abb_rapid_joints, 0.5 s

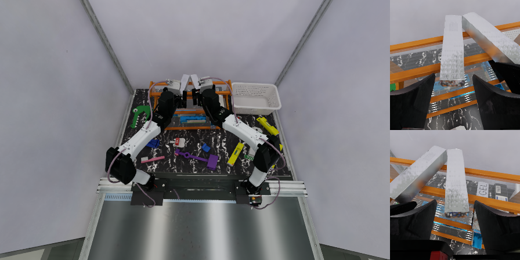R joints 42 101 91 -1 25 4, 446 10 323, 94 29 -18, 29 -96 1, 71. L joints -27 84 71 2 -14 -2, 437 127 315, 96 -21 -18, -22 -98 -1, 70. Camera -152 17 975, 49 2 -87, 3 -100 -1
T_ROB_R: MoveAbsJ [42.4,101.2,90.8,-0.6,25.2,4.4], vmax, fine, tool0;
T_ROB_R: g_MoveTo 70.8;
T_ROB_L: MoveAbsJ [-27.5,83.8,70.7,1.8,-14.1,-2.4], vmax, fine, tool0;
T_ROB_L: g_MoveTo 70.4;

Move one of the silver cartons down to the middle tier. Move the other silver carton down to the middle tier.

T_ROB_R: MoveAbsJ [41.6,101.4,90.7,-0.5,23.9,4.3], vmax, fine, tool0;
T_ROB_R: g_MoveTo 70.1;
T_ROB_L: MoveAbsJ [-26.4,84.8,72.5,2.3,-12.9,-2.4], vmax, fine, tool0;
T_ROB_L: g_MoveTo 70.1;
